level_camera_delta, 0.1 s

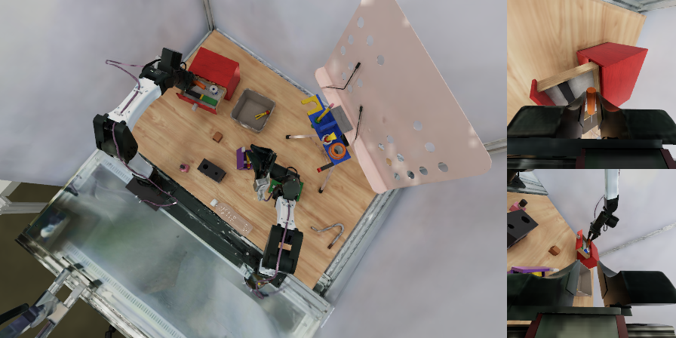R 1 859 197, -90 -10 42, 28 -87 40, 34. L -246 945 525, 9 84 54, 48 -51 72, 19. Camera 1087, 1 99 15, 100 -1 0

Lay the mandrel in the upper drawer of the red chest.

R500500500500500500499 L499500501502499500481
